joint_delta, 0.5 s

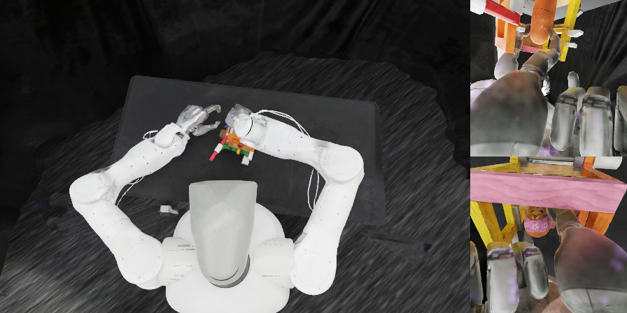R joints 97 -25 -20 89 -104 28 -14, 512 -35 185, 20 -27 -94, -84 -55 -2, 36, tips -47 -73 200, -45 -118 200, -24 -78 98, -3 -82 92, 18 -87 80. L joints 78 -50 -13 92 -80 -29 5, 532 57 231, 32 -73 -60, 87 -3 50, 32, tips -46 73 197, -45 112 197, -25 75 101, -5 78 96, 15 80 86. Camera 42 -27 1288, 30 1 -96, 2 -100 -1

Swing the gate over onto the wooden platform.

R504494500502499500507521t496508502i496488502r500500500 L500500500500500500500502l500500500
